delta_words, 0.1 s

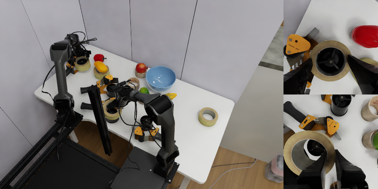R -121 1020 756, -21 91 36, 87 0 50, 19. L -425 1066 1193, 0 97 23, 99 -2 10, 88. Camera 1144, 0 77 63, 100 -1 0

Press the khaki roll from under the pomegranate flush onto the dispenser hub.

R right 0 tipaway 0 close 19 L right 1 down 9 near 6 tipnear 1 tipright 1 open 1
